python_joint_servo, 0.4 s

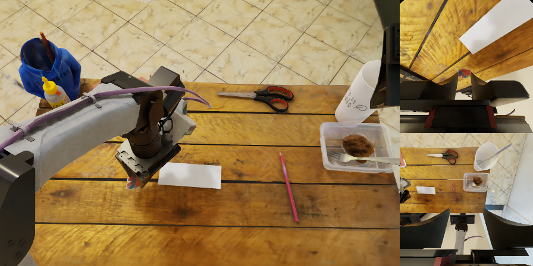R joints -12 86 110 -87 -6 -10, 274 -308 308, 47 1 -88, -1 -100 -1, 87. L joints -31 106 74 -60 0 12, 252 116 55, -3 1 -100, -69 -72 1, 33. Camera 12 0 698, 47 -2 -88, -1 -100 1
right.servo_j([-0.210, 1.495, 1.922, -1.523, -0.104, -0.176])
right.gripper.move(0.087)
left.servo_j([-0.543, 1.844, 1.295, -1.047, 0.005, 0.216])
left.gripper.move(0.033)

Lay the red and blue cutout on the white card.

left.servo_j([-0.688, 1.961, 1.481, -1.103, -0.003, 0.447])
left.gripper.move(0.026)
